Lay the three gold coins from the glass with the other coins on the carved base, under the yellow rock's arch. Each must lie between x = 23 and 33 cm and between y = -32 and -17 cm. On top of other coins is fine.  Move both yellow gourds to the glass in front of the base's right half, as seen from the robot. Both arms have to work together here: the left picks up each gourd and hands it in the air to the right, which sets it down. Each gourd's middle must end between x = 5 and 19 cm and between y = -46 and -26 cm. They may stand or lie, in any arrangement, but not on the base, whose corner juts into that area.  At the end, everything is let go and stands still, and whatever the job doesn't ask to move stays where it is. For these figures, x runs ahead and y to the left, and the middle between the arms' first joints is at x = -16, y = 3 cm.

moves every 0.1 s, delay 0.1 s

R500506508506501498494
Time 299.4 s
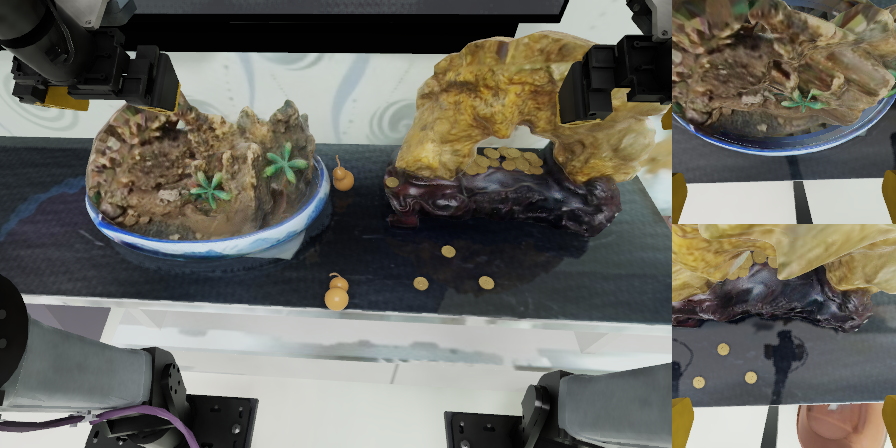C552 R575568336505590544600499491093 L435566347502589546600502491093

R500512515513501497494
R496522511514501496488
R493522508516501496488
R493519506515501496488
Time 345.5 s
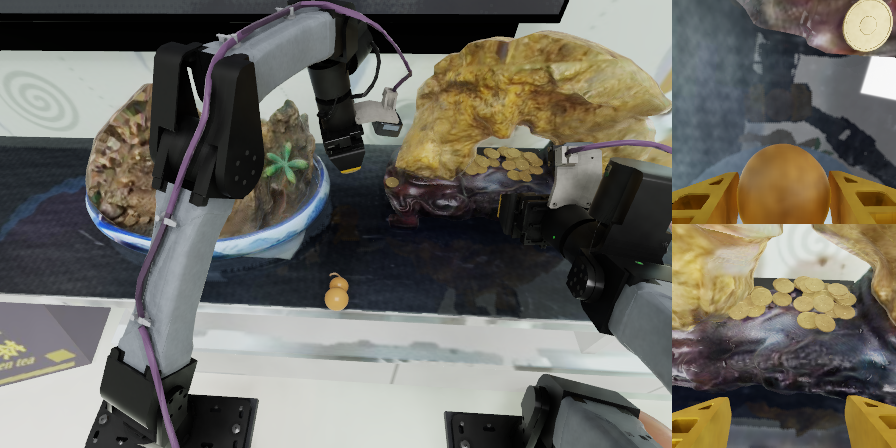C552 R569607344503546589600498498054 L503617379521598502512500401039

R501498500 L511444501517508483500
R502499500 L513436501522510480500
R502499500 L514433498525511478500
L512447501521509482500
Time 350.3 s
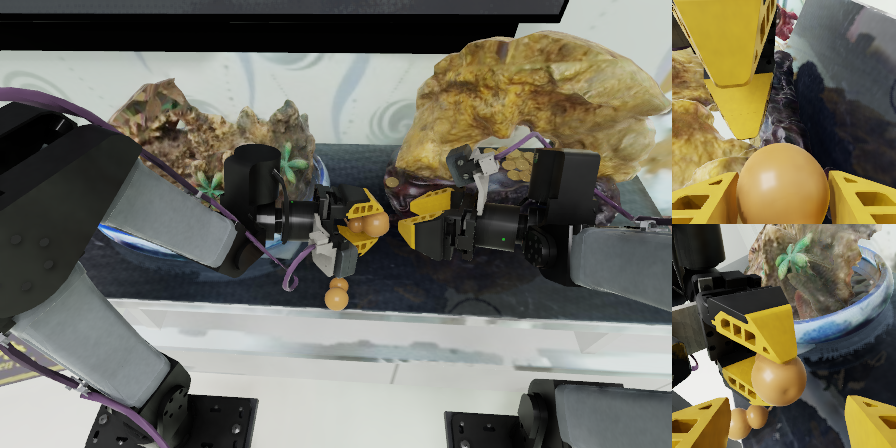C552 R520604335410522538543533584054 L513608336598518510487591461039

R497508490496497502500 L499496501
R497508490497497502500 L499496501
R497508490497497501500 L499496501
R497508490497497501500 L499496501
R497508490497497502500 L499496501
R497508490496497502500 L499496501
R497508490496497502500 L499496501
R497508490497497501500 L499497500
R497508490497497501500
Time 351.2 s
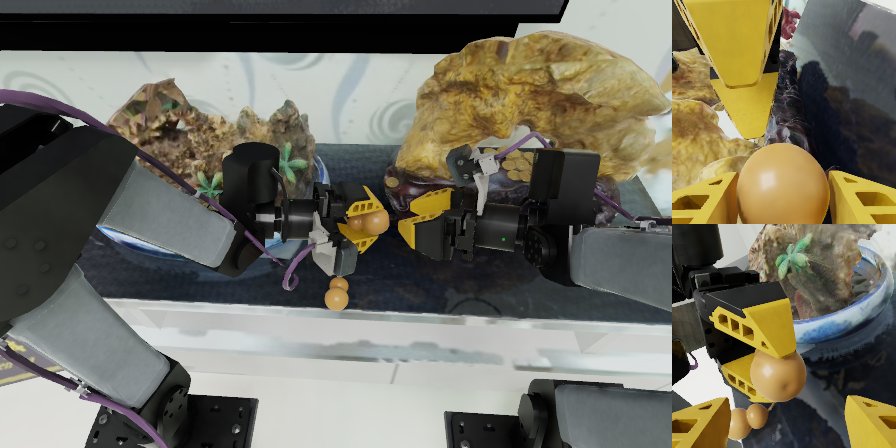C552 R520604335410522538543533584054 L513607337598517511488592463039

R497508490497497502500
R497508490496497502500
R497508490496497502500
R492504500499500501500
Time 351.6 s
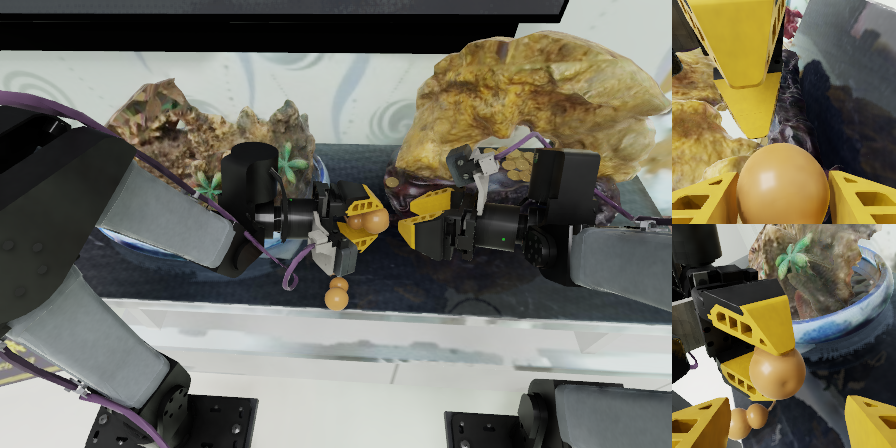C552 R520604335410522538543533584054 L513607336598517511488592463039

R488501509501502501500 L500500500
R489501509
R486507507
R484510504498501501500
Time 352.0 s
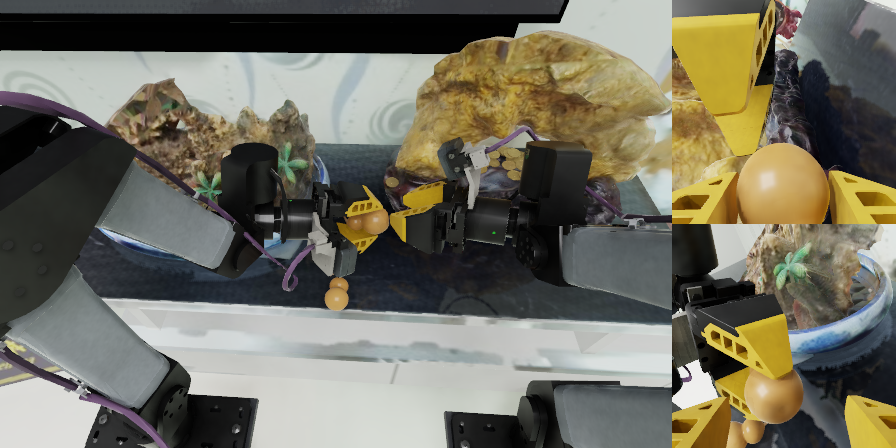C552 R517603338411521540545531584054 L513607336598517511488592463039

R482512502
R485513500497500501500
R491513499
R492513495497499501500
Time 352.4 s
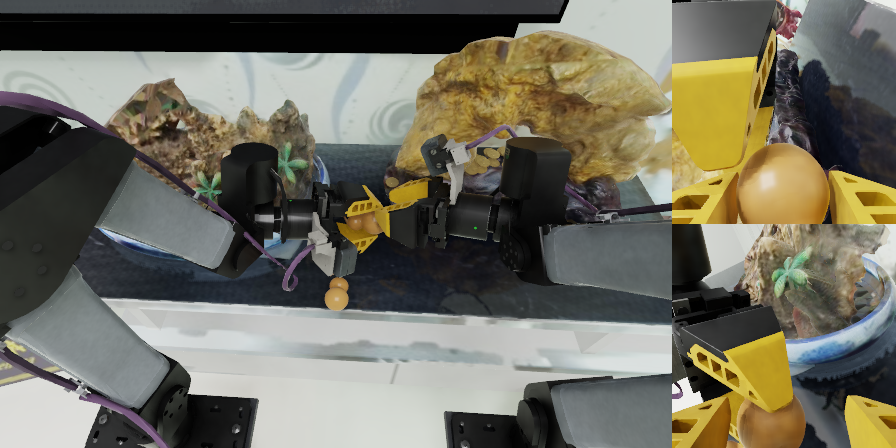C552 R512603340411521540545532584054 L513607336598517511488592463039

R493515492496498500500
R492517490496497500500
R491518488495496500500
R491519488495496500500
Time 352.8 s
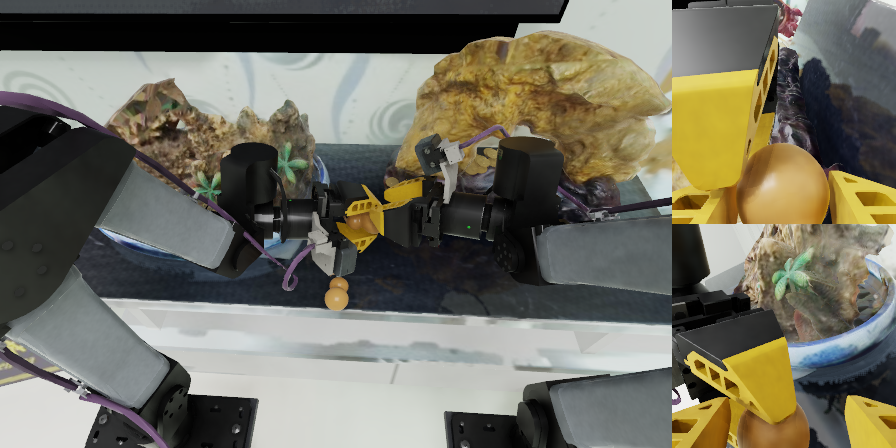C552 R511604341410520539544532584054 L513607337598517512488592463039

R493517488495496500500 L501499498
R496515489496496500500 L501499498
R497514489496497500500 L501499498
R497514489496497500500 L501499498
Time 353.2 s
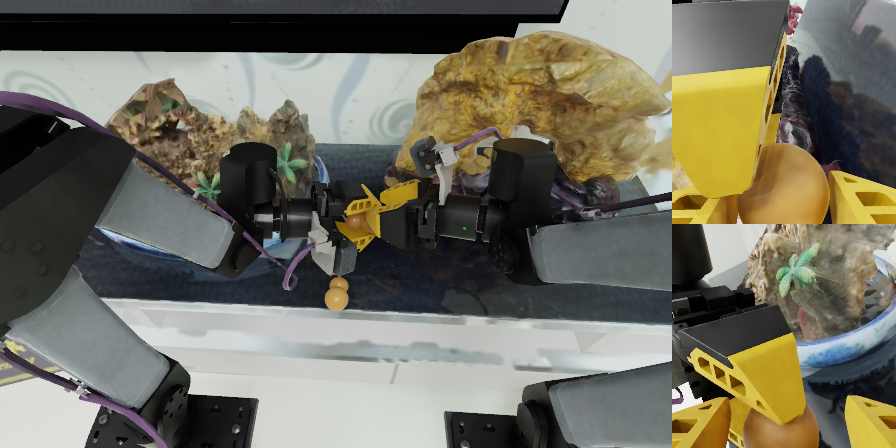C552 R510604340410521538543533584054 L513607337598517513489592463039

R497514489496497500500 L501499498
R497514489496497500500 L501499498
R497514489496497500500 L502499498
R498511490497497500500 L501499498
R498506494 L501499498
R498501496
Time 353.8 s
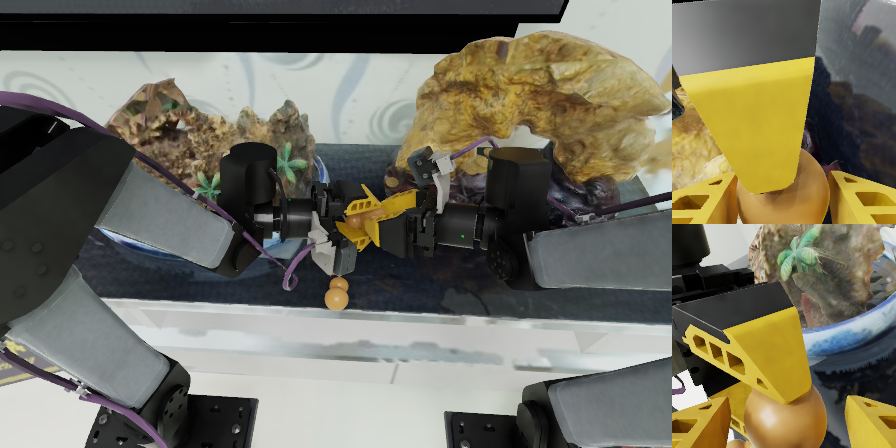C552 R509608338410522536542536583054 L513607337598517512489592463039

R499500497
R499500497
R499500497
R499500497
R499500497
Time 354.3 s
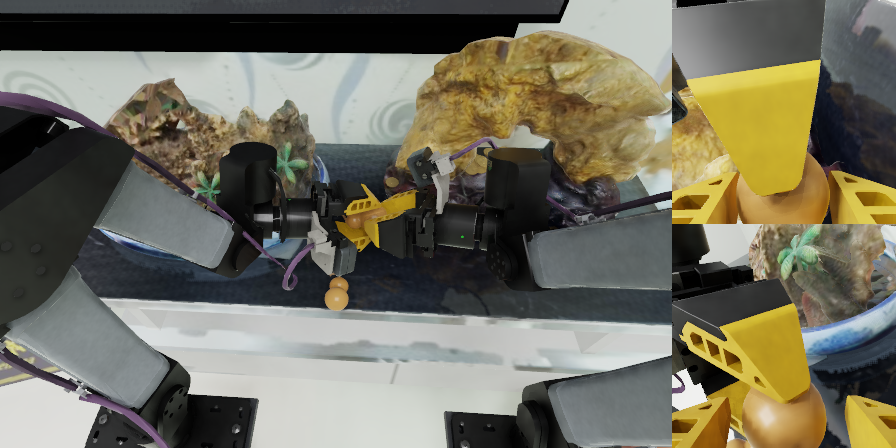C552 R509608338410522536542536583054 L513607337598517512489592464039

R499500497
R499500497
R499500497
R500500498
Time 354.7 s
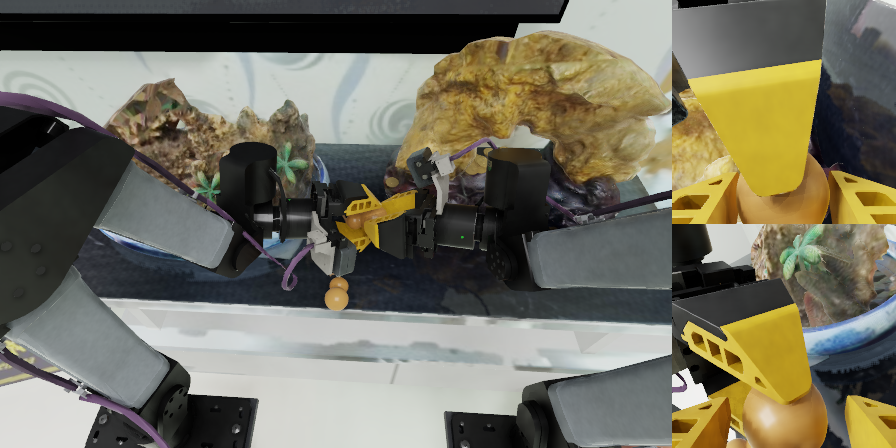C552 R509608338409522535541536584054 L513607337598517511489592464039

hold
hold
hold
R500500500500500499495
R500500500500500499495
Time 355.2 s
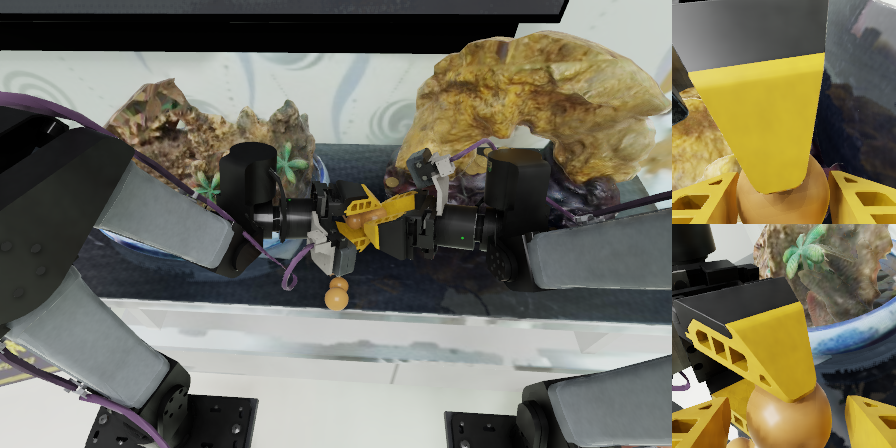C552 R509608337409522535540536584053 L513607337598517511489592464039

R500500500500500499490
R500500500500500500490
R500500500500500500490
R500500500500500500490
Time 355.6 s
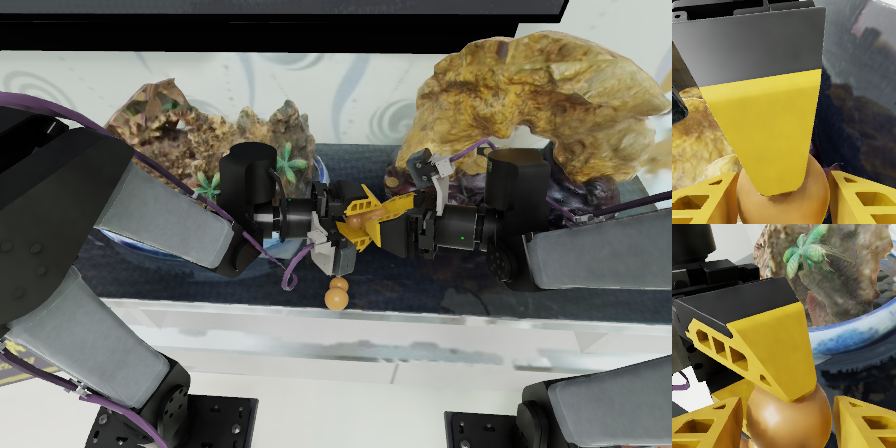C552 R509608337409522535540536584039 L513607337598517511489592463039

R500500500500500500490
R500500500500500500490
R500500500500500500495
R500500500500500500495
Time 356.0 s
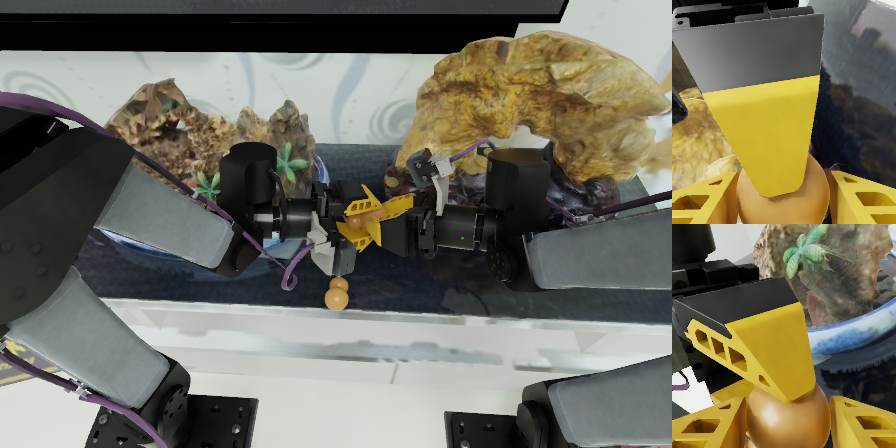C552 R509608337409522535540536584038 L513607337598517511489592463039

R500500500500500500495
R500500500500500500505
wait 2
L500500501500500500520
L500500501500500500520
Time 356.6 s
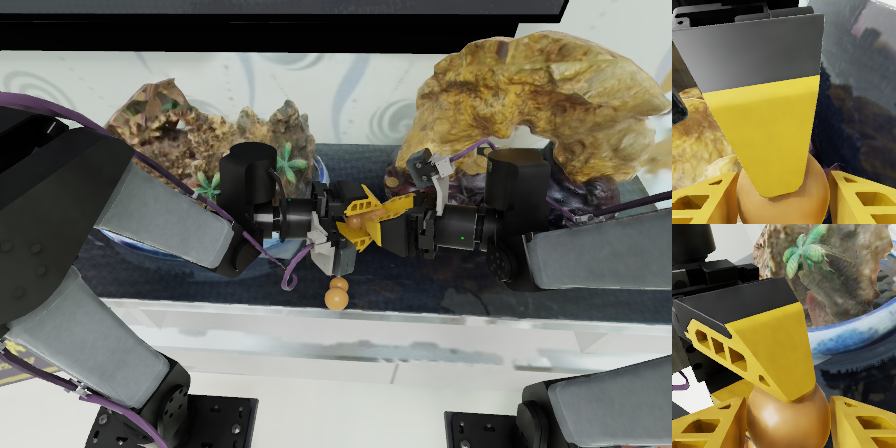C552 R509608337409522535540536584038 L513607337598517511488592463046

L500500501500500500512
hold
hold
hold
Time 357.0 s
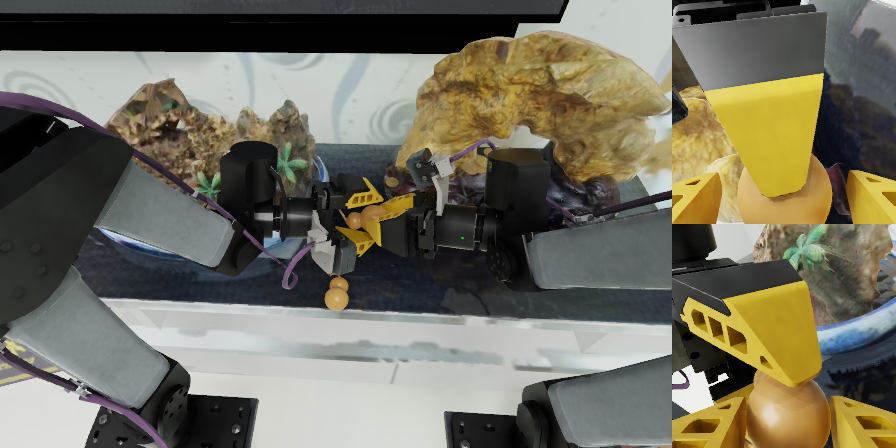C552 R509608337409522535540536584038 L513607337598517511488592463058

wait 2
R512505496499497499500 L486497503498494499500
R524510493498494499500 L472494506495488498500
R535515494498501496500 L471497499490484498500
R540517496499509494500 L477502492485482498500
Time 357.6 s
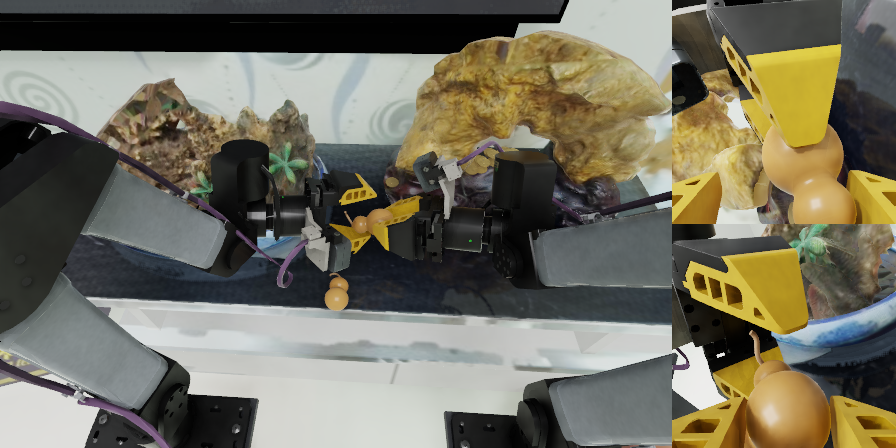C552 R515609337409522534540534585038 L507605338597516518492592461058

R532516494498510493500 L488505491486485498500
R532515489501511492500 L491512492483485500500
R536515488502512490500 L492517491482485501500
R537518487502513489500 L492519491482485501500
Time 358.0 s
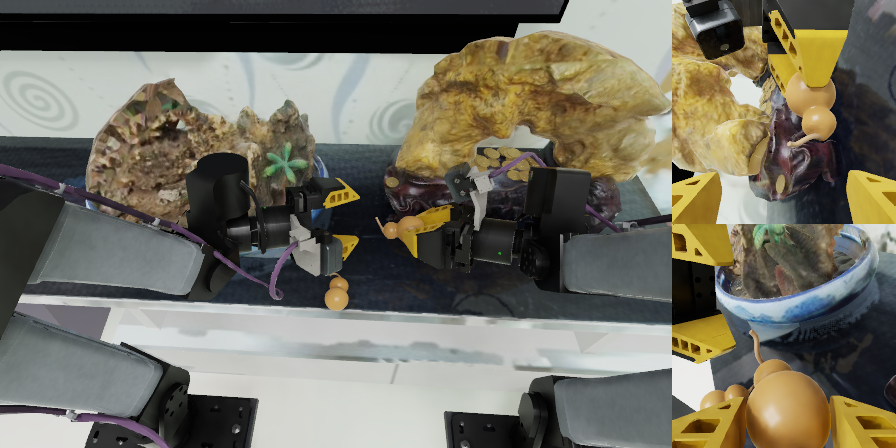C552 R526613335415527545552530580038 L505604335594517528499587450058

R539518487501515489500 L491520491481484501500
R540518486501516489500 L490521494481482501500
R538517487500515490500 L490518495483482501500
R539516488499515489500 L489519496483480501500
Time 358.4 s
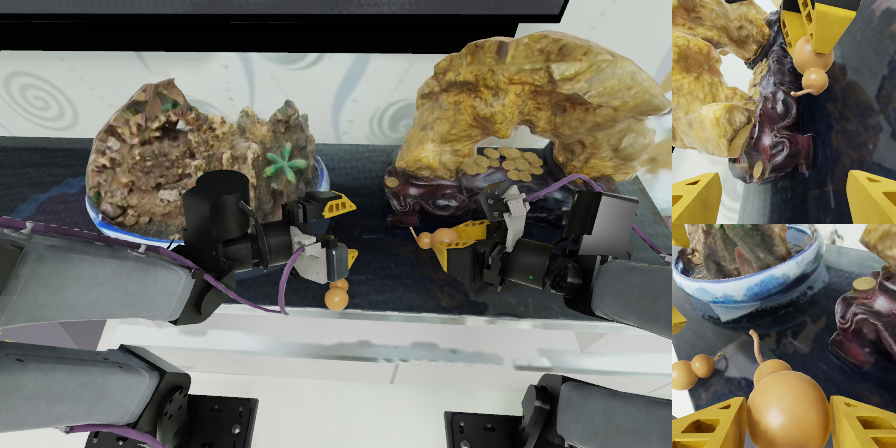C552 R539616332427532560567520571038 L504607332591521536506579439058

R540517488498515488500 L487520496482479501500
R536516488497514489500 L487520497483480501500
R537515490494514490500 L485521498484479500500
R539513492492515491500 L484522497484478500500
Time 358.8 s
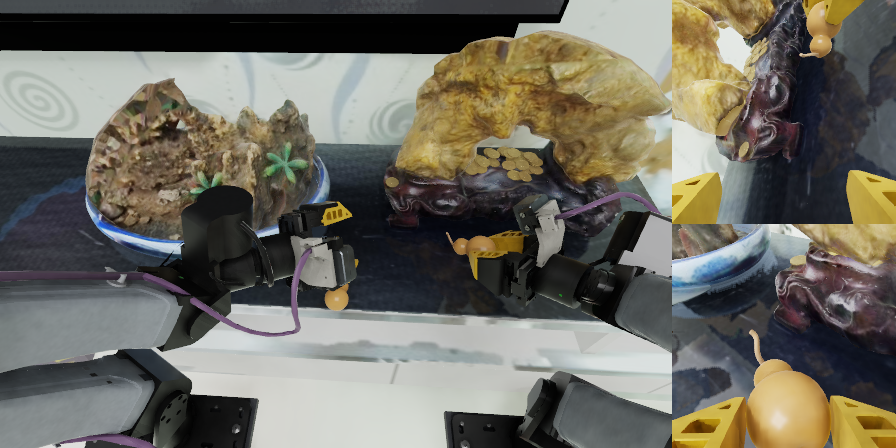C552 R552620330441538571579512560038 L502609330585526546515571432058

R537509495492514492500 L485521497485479500500
R540506497489513491500 L484519498485478499500
R543506498486513490500 L482519500485476499500
R538507497485512492500 L482520500486478500500
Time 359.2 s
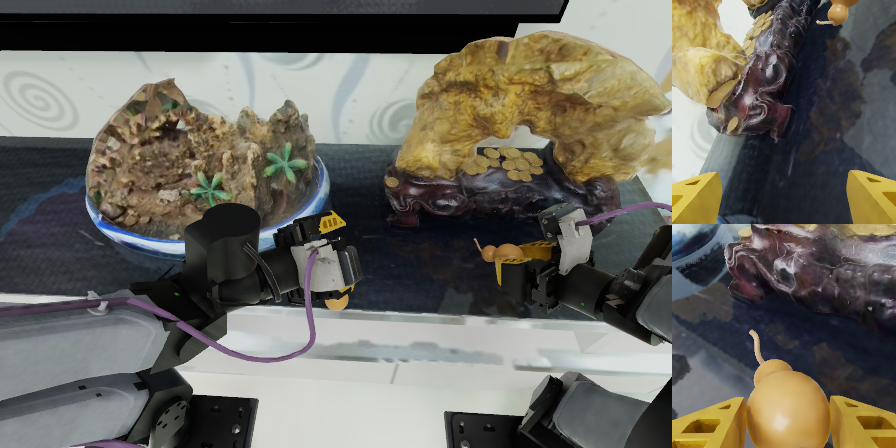C552 R564622329456548576588508546038 L501611327578531555527563427058

R539507496487510494500 L482518501487478499500
R540506496488509495500 L482516502488478499500
R547504498489509495500 L483514501488478498500
R533501498492506495500 L485512502491482499500
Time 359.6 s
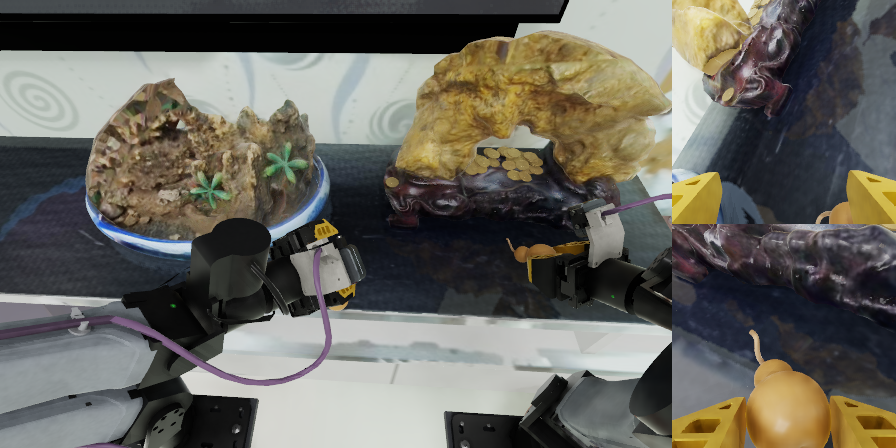C552 R577623330467557575593506536038 L499613326569536562539554425058

R532501497493505496500 L486508504492482498500
R535502496494505498500 L488504504493482496500
R545502497493507498500 L490498503493481494500
R536501497495505498500 L492495505495483494500
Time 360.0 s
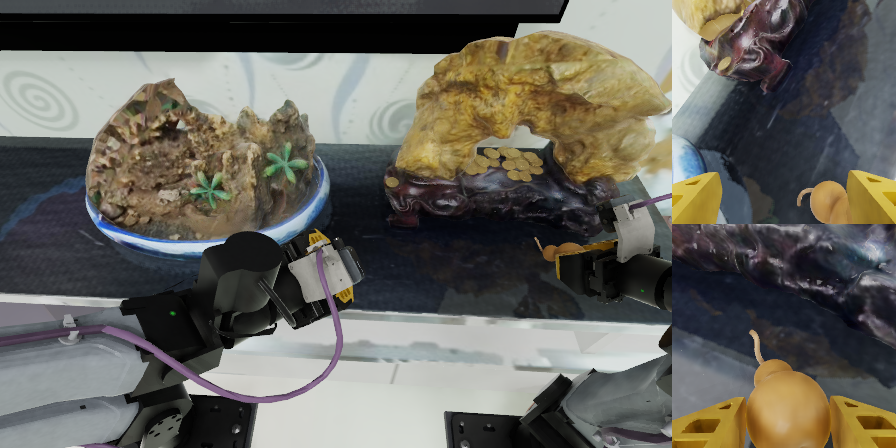C552 R589624330474561575595504530038 L497617324562542567548548426058

R534500497495505498500 L491496506495482494500
R536502496495505499500 L491498504494481495500
R544502497494507499500 L490501502493481495500
R534501497495505499500 L491500503494483496500
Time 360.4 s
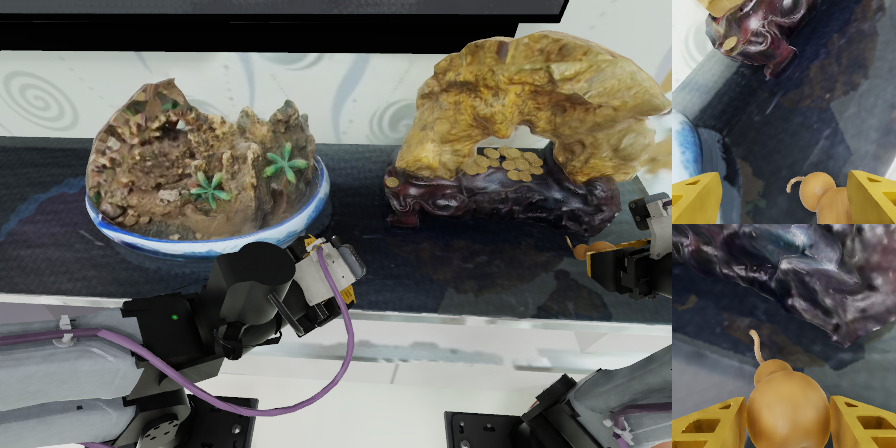C552 R601624331480563575597501525038 L496617323555545570557541429058

R533505498497505497500 L489503504493482496500
R534509500498505495500 L490504502493481496500
R542513502499506493500 L490505500492480496500
R529518499498504496500 L490506498490477495500
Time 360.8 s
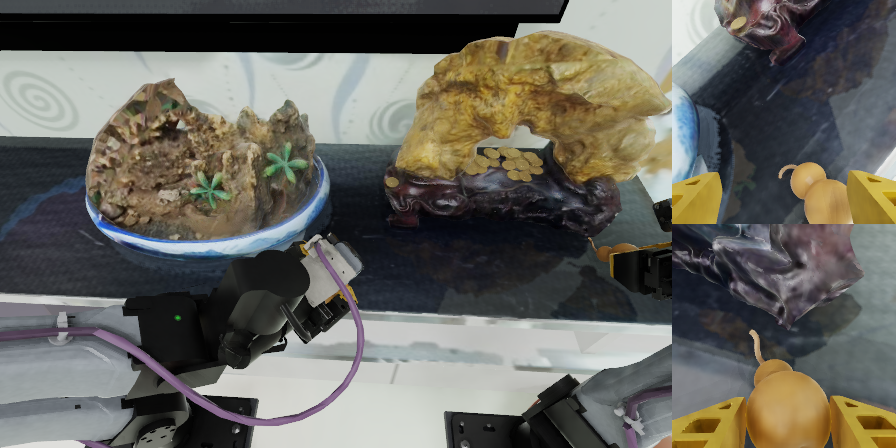C552 R610628331484565575598500521038 L495618321548549573567533433058

R514523496497503499500 L488508497489475494500
R505518494497502501500 L488505500492479495500
R501509496498502502500 L486506499492477495500
R498504496498502504500 L486507497491475494500
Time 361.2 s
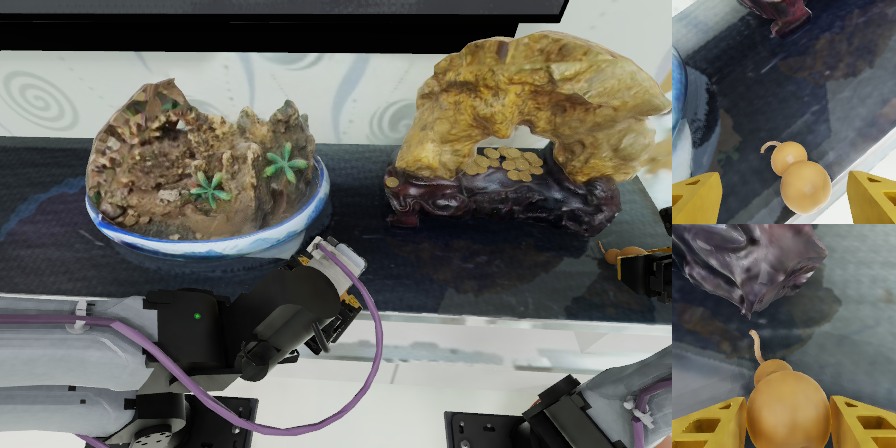C552 R613630332486563576598497520038 L493621318538556573578523442058

R497505496497502505500 L489507494489474493500
R497505495497502505500 L488508493489472493500
R498505495497502504500 L487511492488474495500
R498505495497502504500 L488510492489478496500
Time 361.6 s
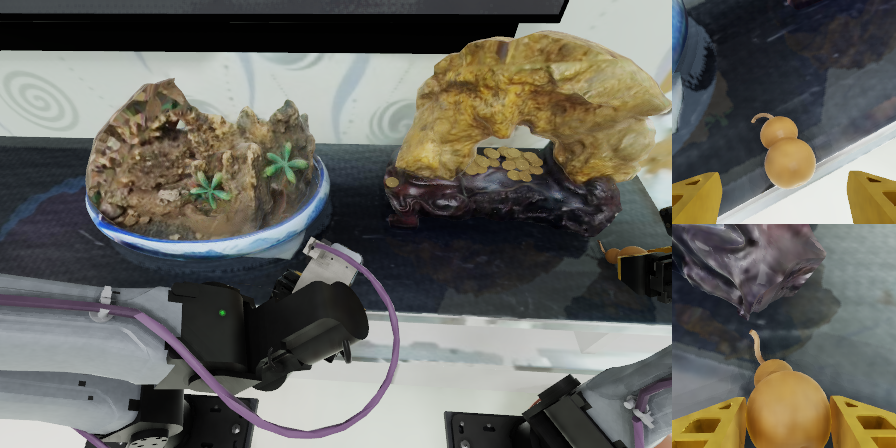C552 R613630332486563576598497520038 L493623314527565570589511455058

R497505495497502504500 L488509494491482497500
R498505495497502504500 L489509495493486498500
R498505495497502504500 L493508495494489499500
R498505495497502504500 L497507495495490500500
